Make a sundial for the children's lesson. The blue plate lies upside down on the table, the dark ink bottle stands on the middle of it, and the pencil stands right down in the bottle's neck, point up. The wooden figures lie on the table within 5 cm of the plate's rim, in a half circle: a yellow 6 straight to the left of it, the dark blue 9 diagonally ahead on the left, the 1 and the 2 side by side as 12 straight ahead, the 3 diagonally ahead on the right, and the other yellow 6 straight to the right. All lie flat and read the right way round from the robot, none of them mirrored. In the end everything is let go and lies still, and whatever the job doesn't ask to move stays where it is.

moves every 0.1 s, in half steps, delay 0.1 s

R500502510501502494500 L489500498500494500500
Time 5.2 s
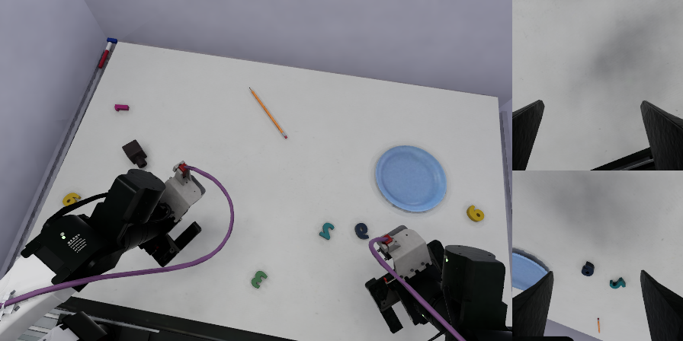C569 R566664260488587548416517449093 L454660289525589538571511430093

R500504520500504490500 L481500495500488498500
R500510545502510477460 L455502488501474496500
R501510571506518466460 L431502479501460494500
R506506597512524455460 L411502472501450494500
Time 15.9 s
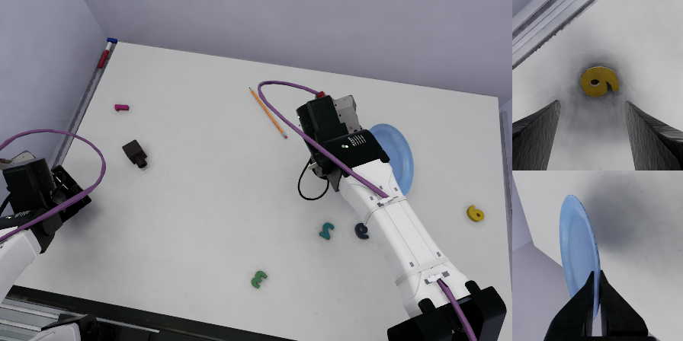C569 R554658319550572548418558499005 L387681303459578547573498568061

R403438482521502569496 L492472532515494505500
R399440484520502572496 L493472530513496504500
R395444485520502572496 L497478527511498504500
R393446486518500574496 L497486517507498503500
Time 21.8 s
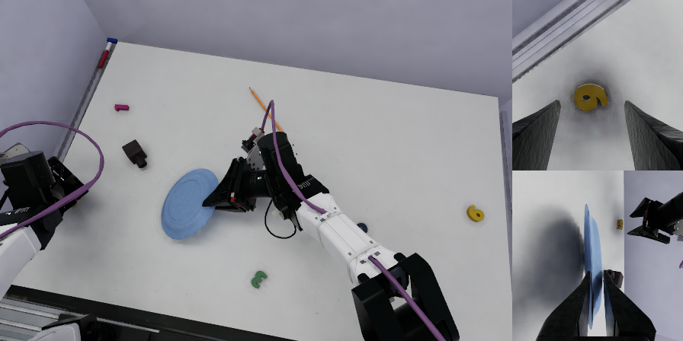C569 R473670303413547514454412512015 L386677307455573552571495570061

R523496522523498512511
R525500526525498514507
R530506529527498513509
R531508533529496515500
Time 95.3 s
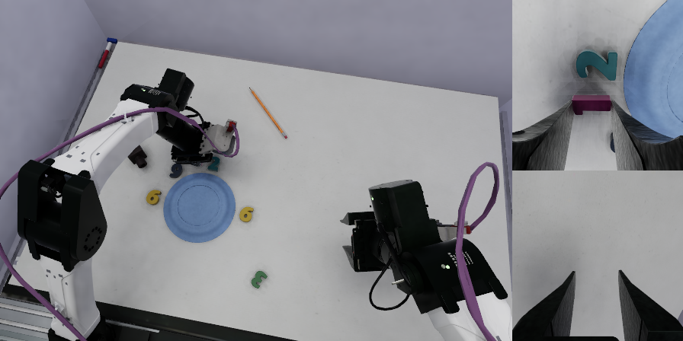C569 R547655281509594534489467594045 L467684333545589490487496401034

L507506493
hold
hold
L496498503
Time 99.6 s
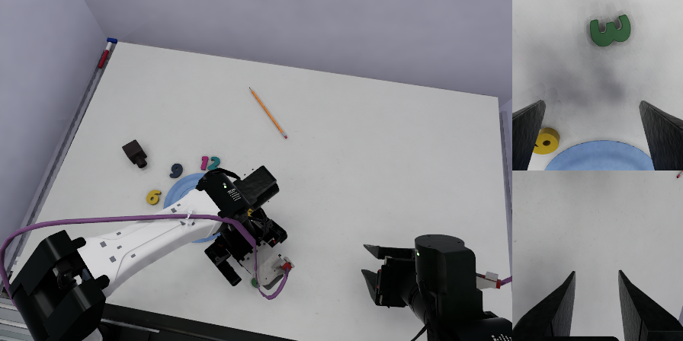C569 R557657270506589546503454589045 L497680273526588460426491433090

L532480433503522493500
L528480442503518493500
L524480447503516493500
L519482462501512494500
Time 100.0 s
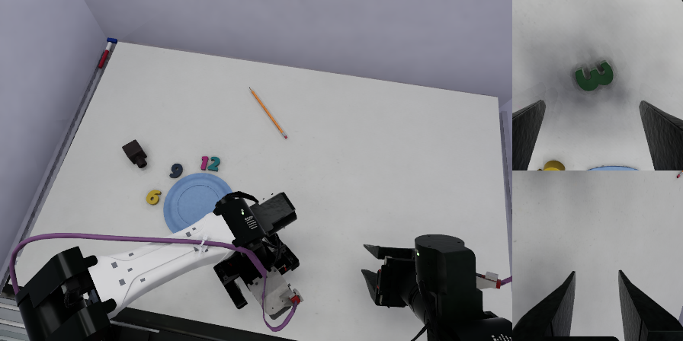C569 R557657270506589546503454589045 L502680263521588458418492443090

L512486475501508494500
L504490489
L503494493
L501500496
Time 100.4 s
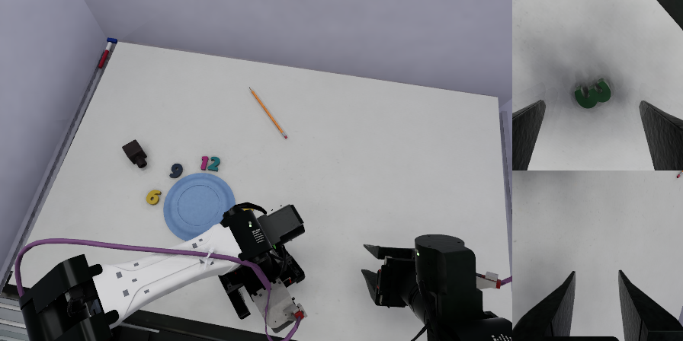C569 R557657270506589546503454589045 L504681259520588458416494447090

L499504494
L499508494
L499512494
L499514494
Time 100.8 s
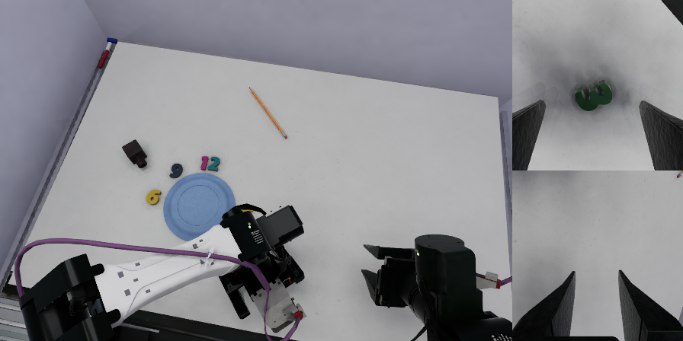C569 R557657270506589546503454589045 L504682259521588458416494447090

L499516494
L499518494
L499518494
L499518494
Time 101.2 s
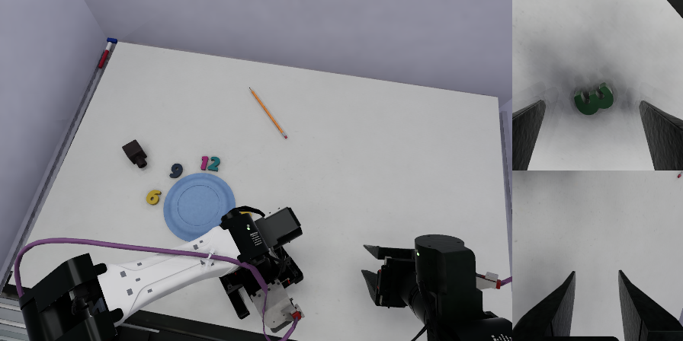C569 R557657270506589546503454589045 L504684259522588458416496446090

L497518494
L497516494
L497510493
L497508493
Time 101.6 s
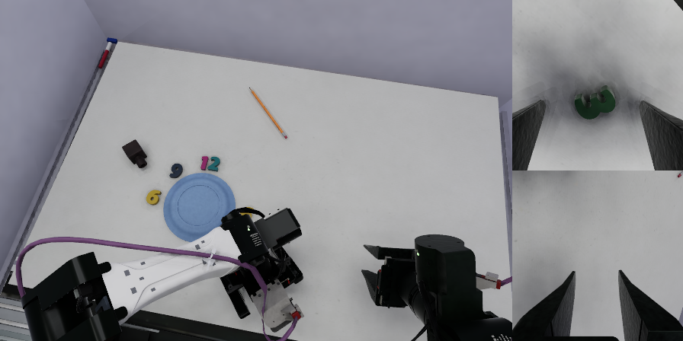C569 R557657270506589546503454589045 L504686260522588459416496446090

L497506493
L495506493
L495504493
L497502494
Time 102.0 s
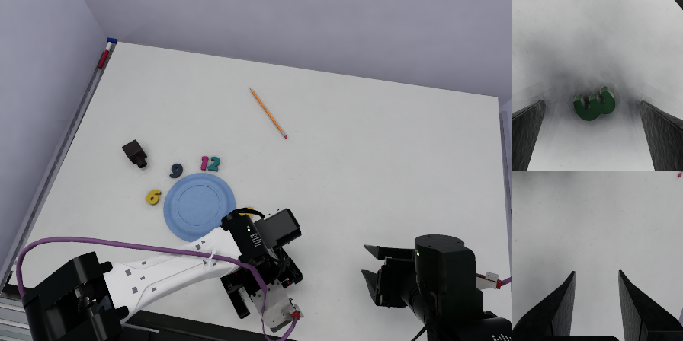C569 R557657270506589546503454589045 L504686259522588458416496446090

L499502496
hold
hold
hold
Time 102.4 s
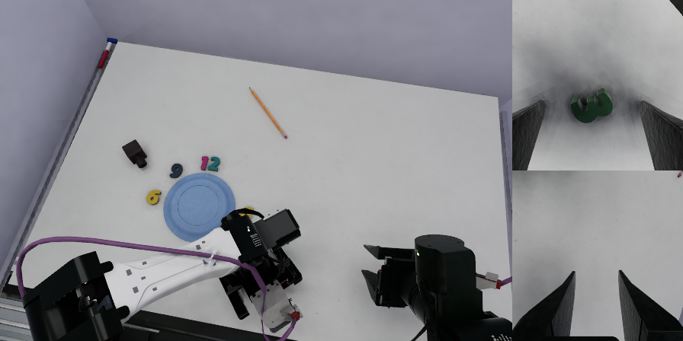C569 R557657270506589546503454589045 L504687259522588458416495447090

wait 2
L500500500500500500460
L500500500500500500460
L500500500500500500460
L500500500500500500460
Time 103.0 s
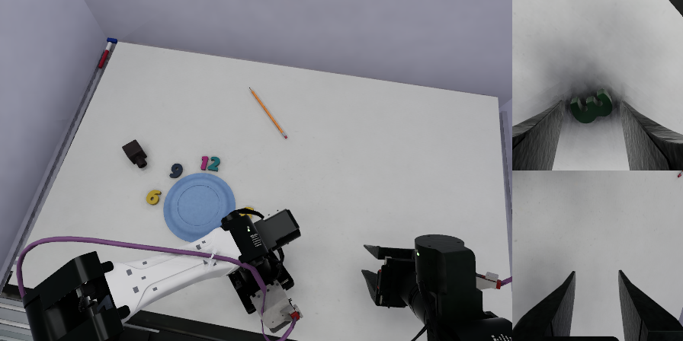C569 R557657270506589546503454589045 L504687259522588457416495447053

L500500500500500500460
L500500500500498500465
L500500500500500500465
L500500500500500500465
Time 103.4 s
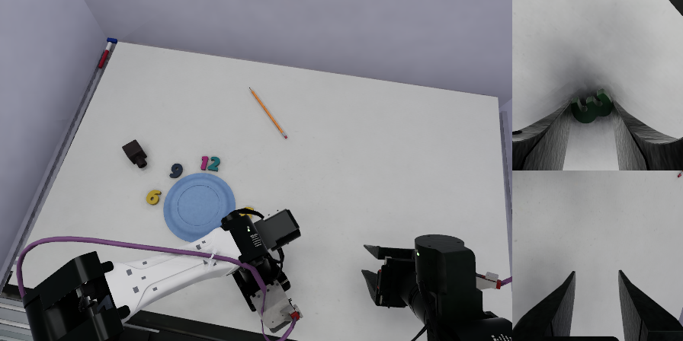C569 R557657270506589546503454589045 L504687259522588457416495447037

L500484500
L500466500
L500440500
L500416500
L505418503
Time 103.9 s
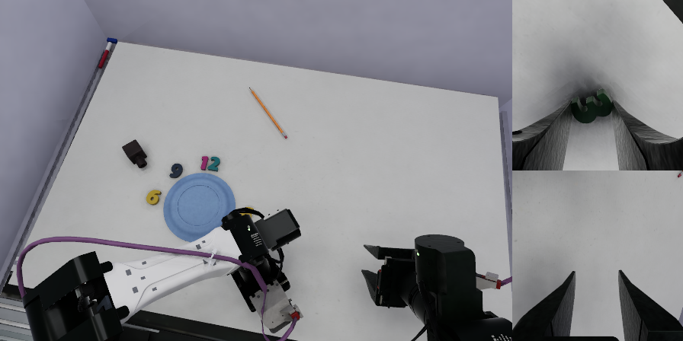C569 R557657270506589546503454589045 L503686259521588457416494447037

L500430500
L496446499
L496456499
L502458502503500495490
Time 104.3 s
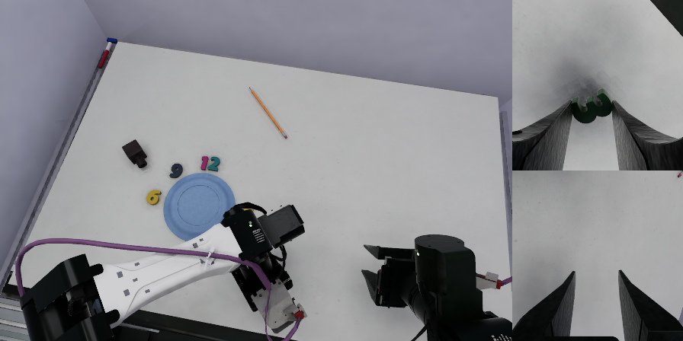C569 R557657270506589546503454589045 L503680259519588456416492447037

L505458503505500493490
L507460505505500493490
L507460505505500493490
L507464505505500493490
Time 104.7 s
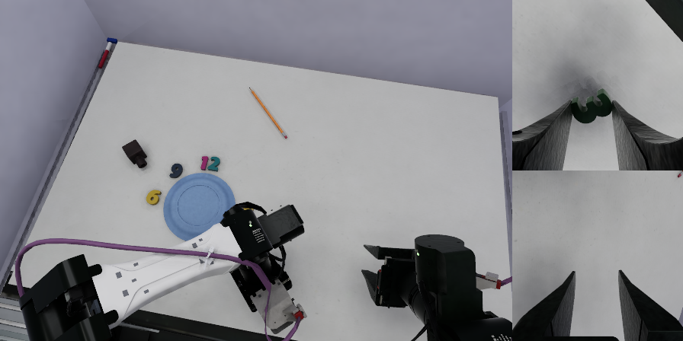C569 R557657270506589546503454589045 L503679259519588456416491447037

L505474503505500493490
L500490500
L498504498
L496510499
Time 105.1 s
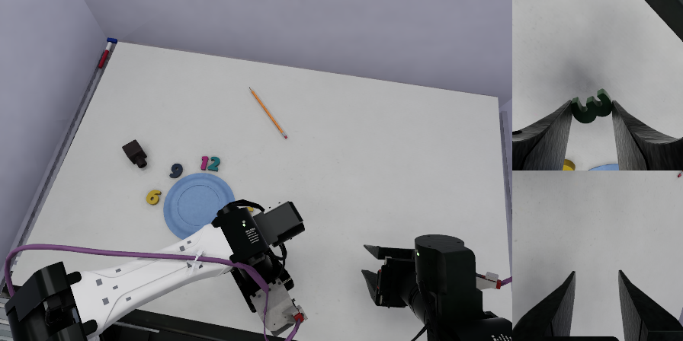C569 R557657270506589546503454589045 L504674259523588458416497447037

L496512499
L496512499
L496512499
L498510498
L500508500
L502506502
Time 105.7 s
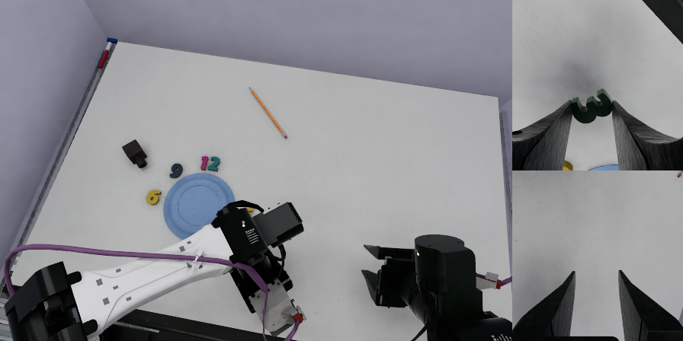C569 R557657270506589546503454589045 L504674259523588458416496447037

L502506502
L502506502
L500506502
L500504500
L498504500
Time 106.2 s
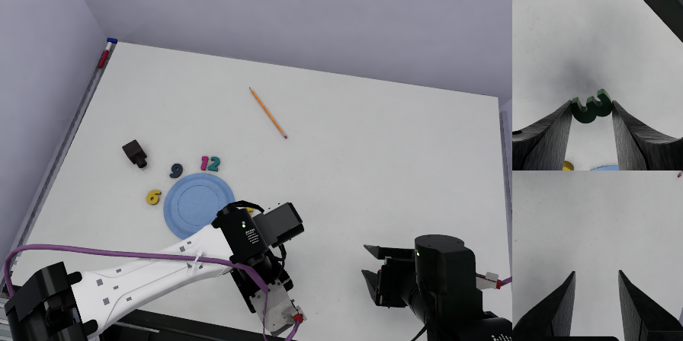C569 R557657270506589546503454589045 L504674259523588458416496447037

L498504500
L498504500
hold
L499504504499494506490
L497504507500490508490
L495504517499476516490
L495498525500466520490
L496492533501456524490
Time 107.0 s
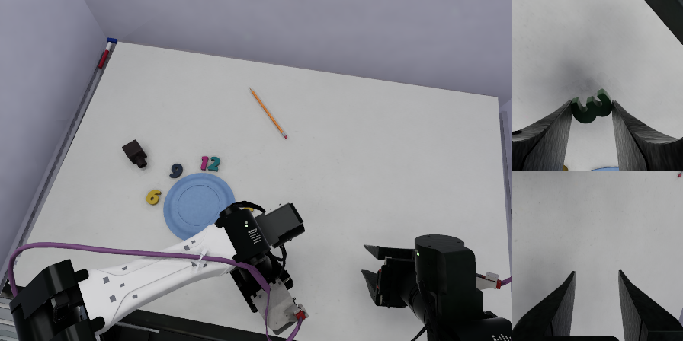C569 R557657270506589546503454589045 L504676259521588458418492443037

L493490538501450528490
L489490539502446530490
L485492539502442532490
L482492542502440532490
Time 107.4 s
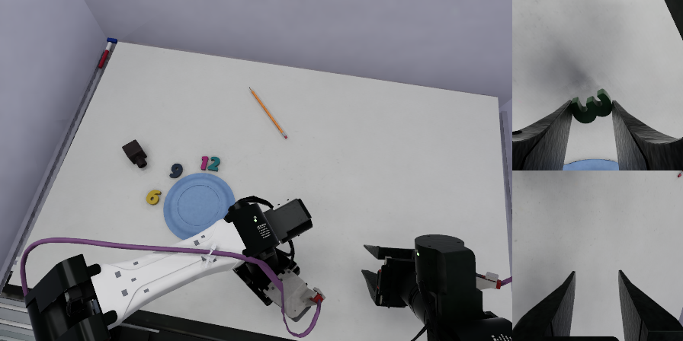C569 R557657270506589546503454589045 L505677263518591462432484428037

L482492544502438532490
L482492544504438530490
L482492544504438530490
L480490543504438530490
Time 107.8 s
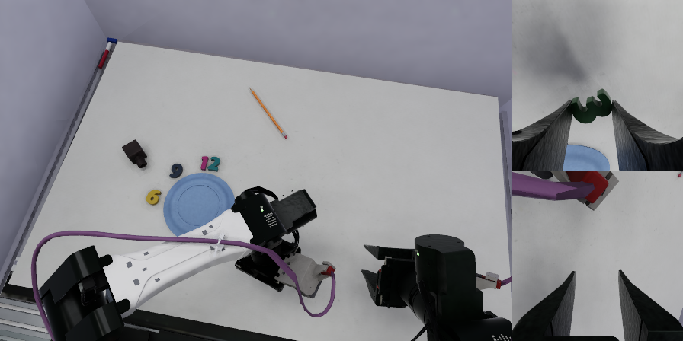C569 R557657270506589546503454589045 L504678268515593467456476414037

L482490544505438528490
L482490544505438528490
L482490542507438527490
L482490542507438525490
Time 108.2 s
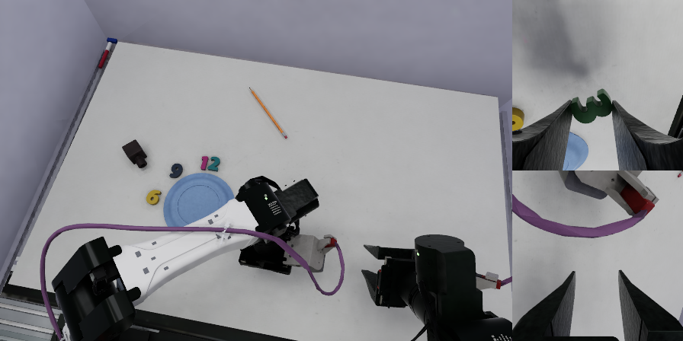C569 R557657270506589546503454589045 L503678274512595472483474405037

L482490542507438525490
L482490544509438525490
L482490546509438525490
L482490544510436522490
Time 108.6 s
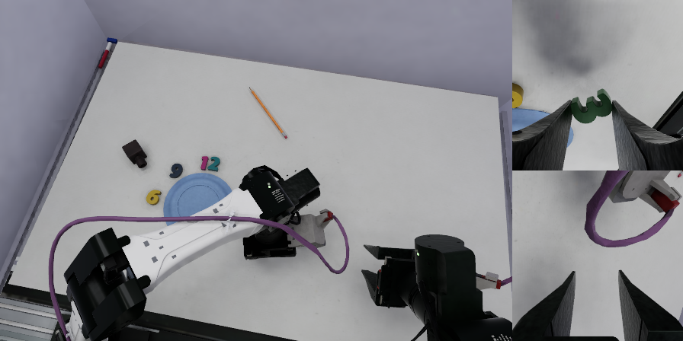C569 R557657270506589546503454589045 L502679279508597476511476404037

L480490543510436522490
L480490543512436522490
L482490544512436522490
L482490544512436520490
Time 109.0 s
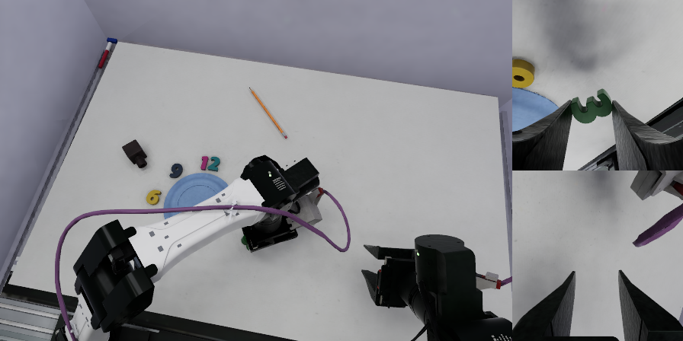C569 R557657270506589546503454589045 L501679284504598482539481410037

L482490544514436520490
L480490545514436520490
L480490546516436519490
L480490546516436519490
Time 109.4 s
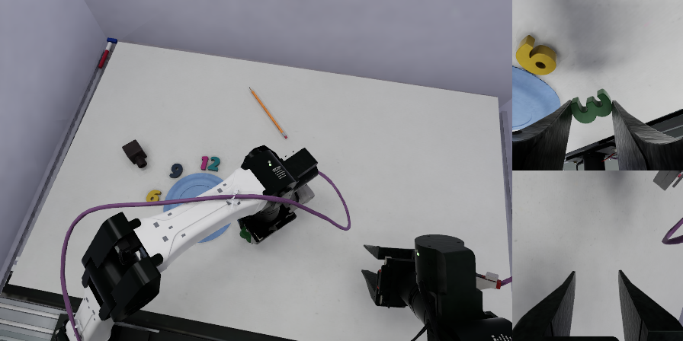C569 R557657270506589546503454589045 L499679289501599486561488421037

L480490545518436519490
L480490545517436517490
L478490545519436517490
L478490547519436517490
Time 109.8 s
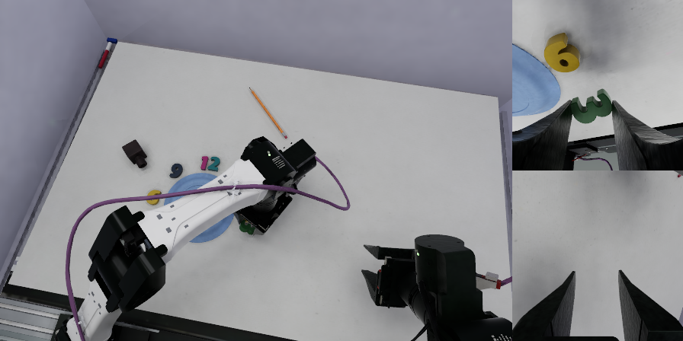C569 R557657270506589546503454589045 L498680294497600491580497441037

L479490549521436516490
L479490549521436516490
L476490547521436516490
L476490547523438514490
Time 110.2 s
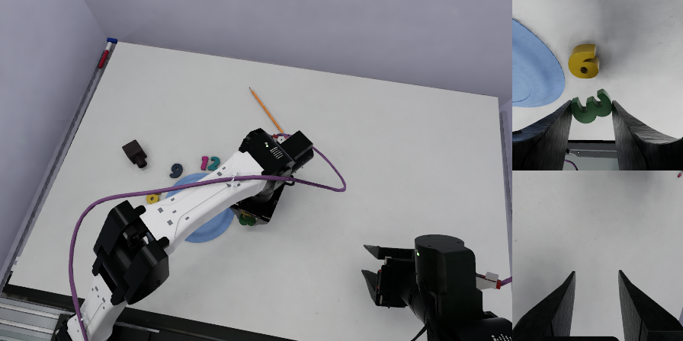C569 R557657270506589546503454589045 L496680299493600497595506468037

L474490548525438514490
L474490548525438514490
L475490550527436513490
L477492551527436513490
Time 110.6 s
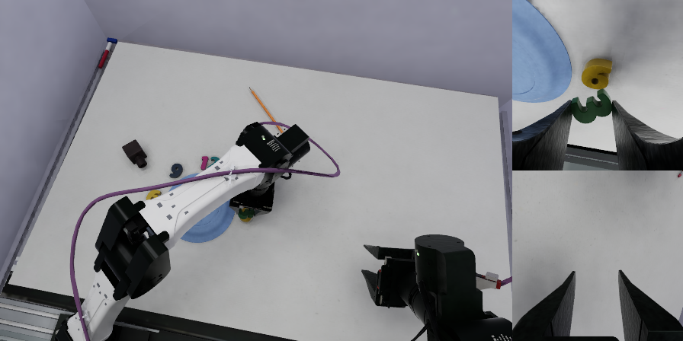C569 R557657270506589546503454589045 L494680303488599503599512495037

L473494552529436515490
L473492552529438515490
L471492550531438512490
L470490548529440513490
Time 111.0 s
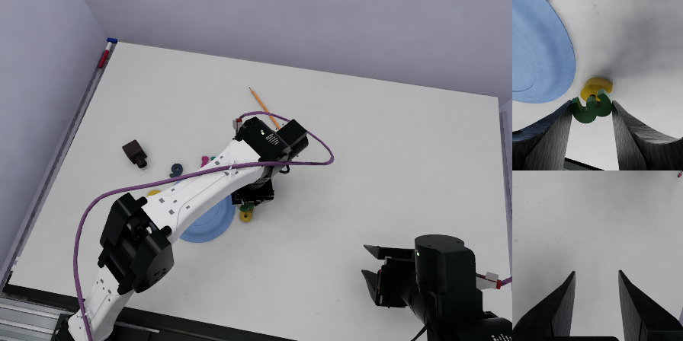C569 R557657270506589546503454589045 L493680308483598508596515523037

L470490546529446511490
L472490544527452511490
L473490542525458512490
L473490540524460510490
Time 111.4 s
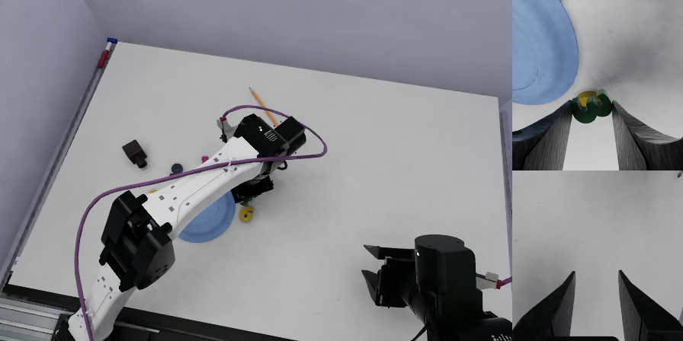C569 R557657270506589546503454589045 L491680311479597513588513546037

L473490540524460510490
L470488536522466510490
L471488530516476509490
L474488525512484510490
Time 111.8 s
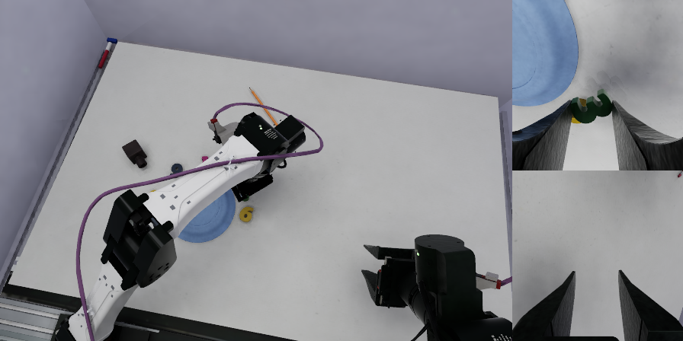C569 R557657270506589546503454589045 L491680313475596516580510559037

L476488523510490508490
L477488521510492508490
L475488519508494509490
L479488518508496509490
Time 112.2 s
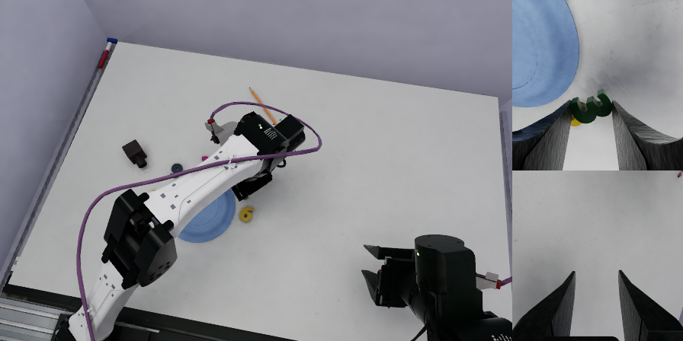C569 R557657270506589546503454589045 L490680314474595517577510563037

L484490513505498507490
L491494506
hold
L501504496
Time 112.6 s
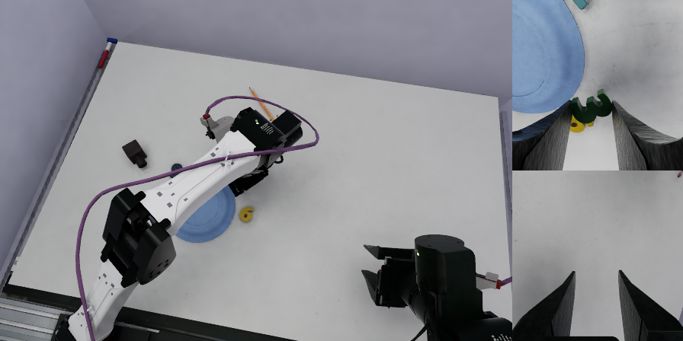C569 R557657270506589546503454589045 L487678316471594520576510564037

L504504497
L504504497
L504502497
L504498499
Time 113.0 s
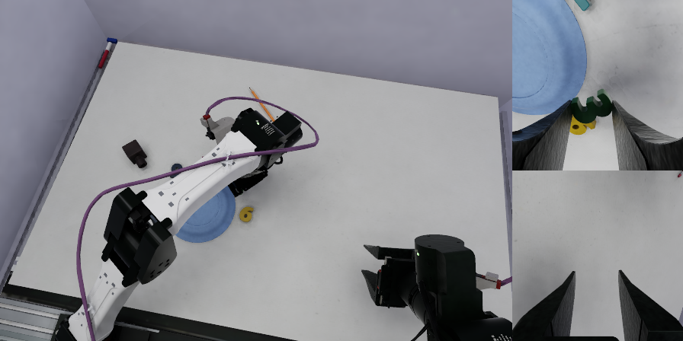C569 R557657270506589546503454589045 L487679316469593519576512564037

L504498499
L504498499
L504498499
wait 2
L500500510508486499490
L497500519516470499490
L495502529524458499490
L492504534529452501490
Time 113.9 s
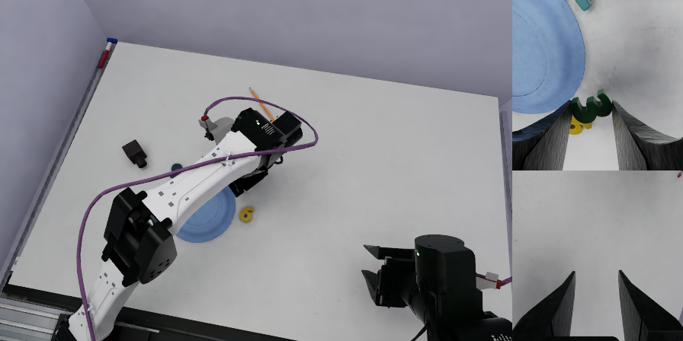C569 R557657270506589546503454589045 L487679316469593520573510567037

L486508533529452503490
L484510532527454505490
L482514526521464504490
L485520519515474505490
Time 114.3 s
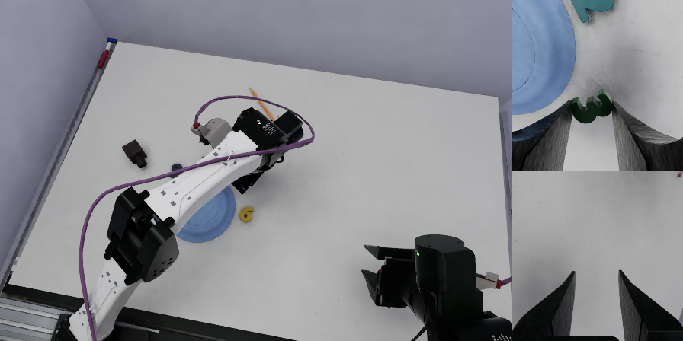C569 R557657270506589546503454589045 L487679319466591525558500581037

L486524511509484504490
L485528509505490505490
L487534507503494506490
L489530508503496504490
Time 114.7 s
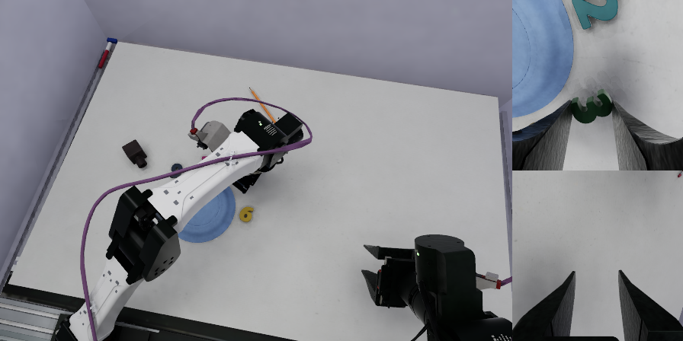C569 R557657270506589546503454589045 L487680320463589526550495586037

L489530508503496504490
L489530506
L489524506
L489520506
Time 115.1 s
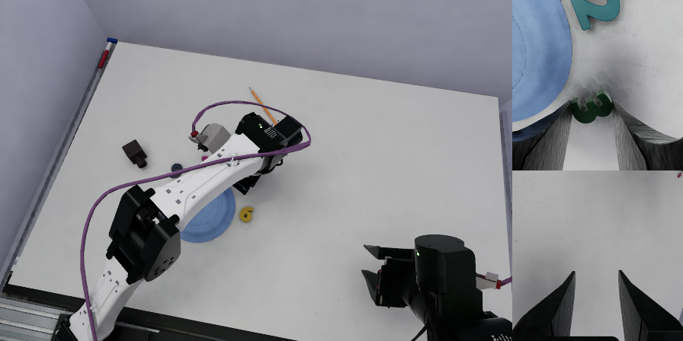C569 R557657270506589546503454589045 L487683320463589526549495587037

L491514508
L489512506
L489512504
L491510504
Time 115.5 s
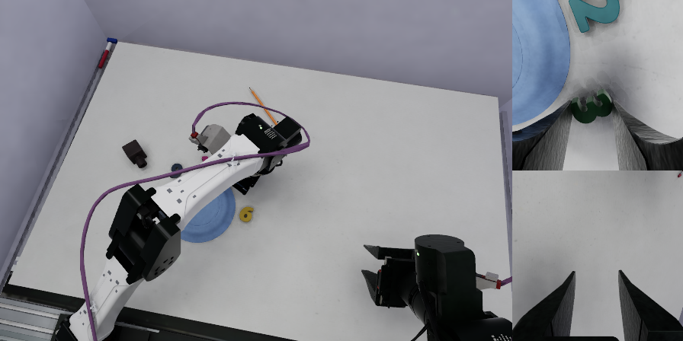C569 R557657270506589546503454589045 L486685321462589526549495587037

L496506503
hold
hold
L502496500
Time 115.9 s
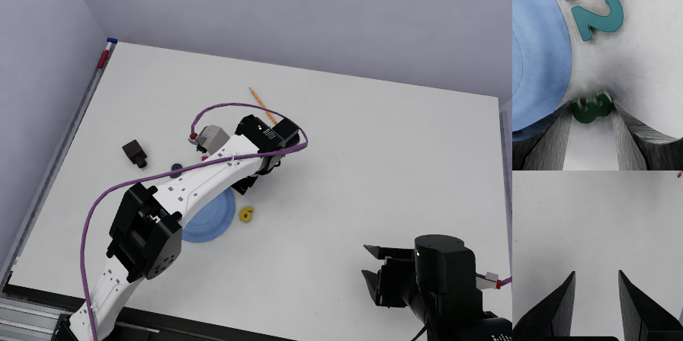C569 R557657270506589546503454589045 L485686321461588526548495588037

L504496499
L504496499
L502496500
L502496500
L502496500
L502496500
L502496500
L502496500
L502496500
L502496500
L502496500
L502496500
hold
L500496502
hold
L500496500500500500514
L502498500500500500513
L500498498500500500512
hold
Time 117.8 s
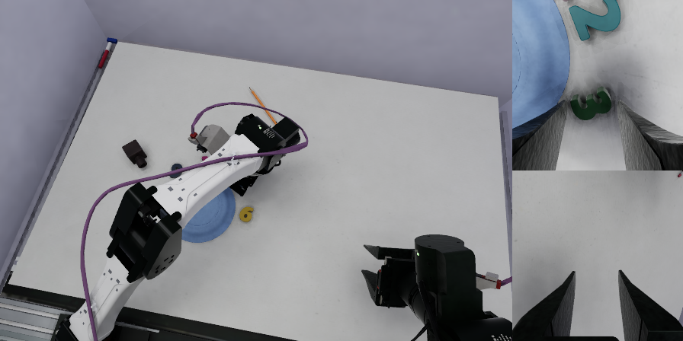C569 R557657270506589546503454589045 L485686322461588527548495588048

L497502496
L497502496
L497500496
L497494496
L497486496
L497464496
L498440498
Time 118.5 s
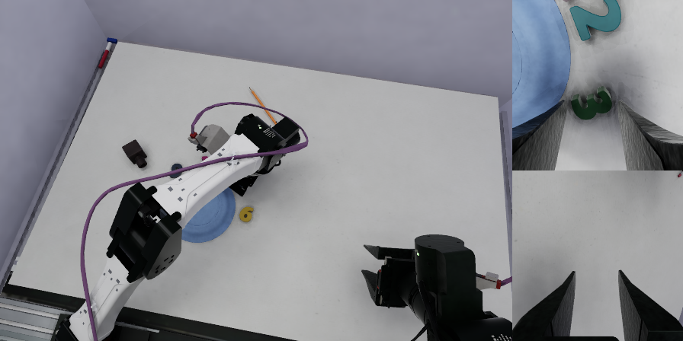C569 R557657270506589546503454589045 L485685321461588526548495588048

L494426501502500500500
L484428499503502504500
L451448499505508513540
L426456508512512518540
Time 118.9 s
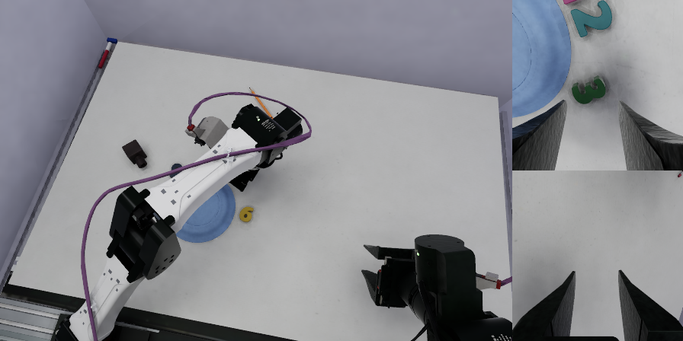C569 R557657270506589546503454589045 L485678322461588527548494587054

L427458514515514515532
L423452533523516514505
L426454549529518513500
L418462548530522517500
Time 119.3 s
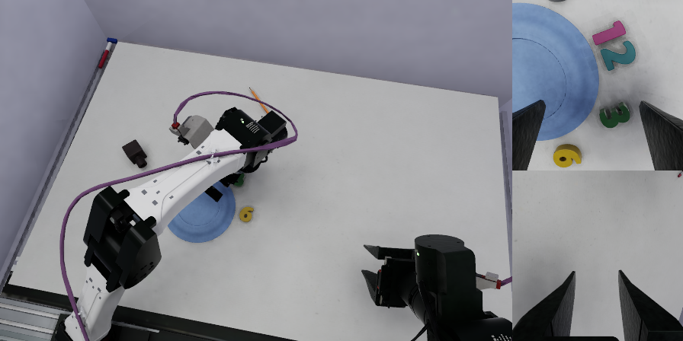C569 R557657270506589546503454589045 L474674321454583531553497585090

L441468542525518514500
L442466548527520513500
L440464550529522515500
L421468546530524519500
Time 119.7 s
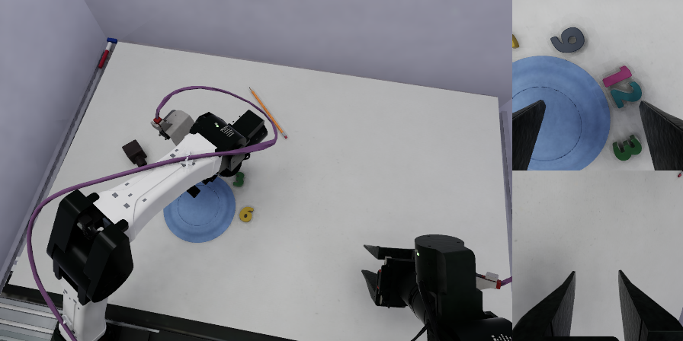C569 R557657270506589546503454589045 L463673323450577541559496580090

L437464544527518513500
L439460552531518514500
L439462556534520516500
L436472547530520517500
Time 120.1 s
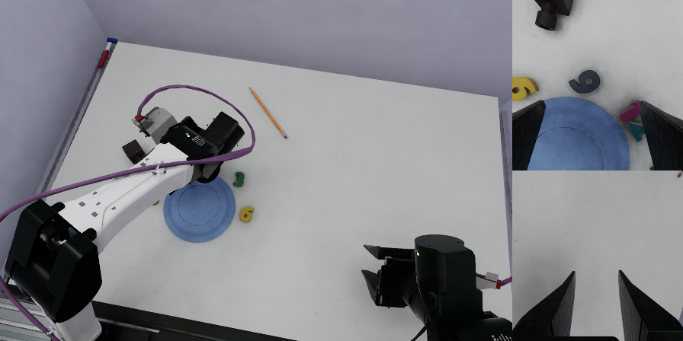C569 R557657270506589546503454589045 L452671325448569550566495575090

L426468551530520519500
L426462559534520518500
L449462552531516514500
L447462553532518516500
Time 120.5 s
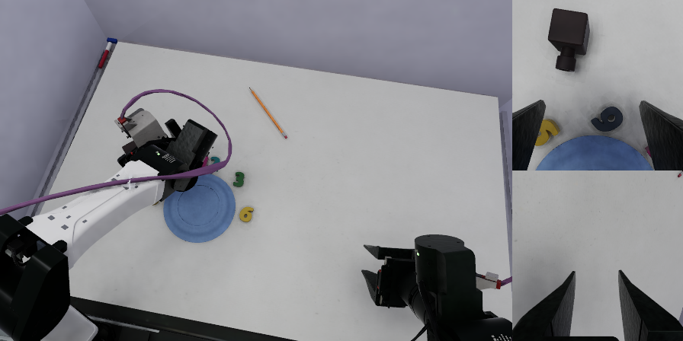C569 R557657270506589546503454589045 L439672327447561559573497569090

L448460557534518516500
L434474551534520518500
L427476555534518518500
L445476555536516516500
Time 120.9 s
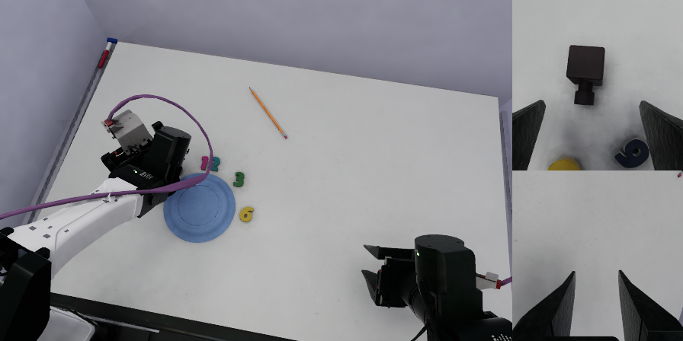C569 R557657270506589546503454589045 L429674329447552567578499563090

L466476555532518510500
L491472551529516505500
L504476544524514499500
L511484535518510499500
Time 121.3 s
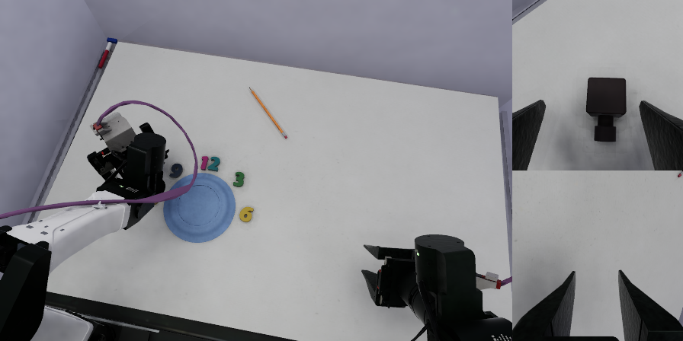C569 R557657270506589546503454589045 L422675332446542573581500559090

L511498524514508497500
L508510519508508499500
L507518515506506497500
L507524515506506497500
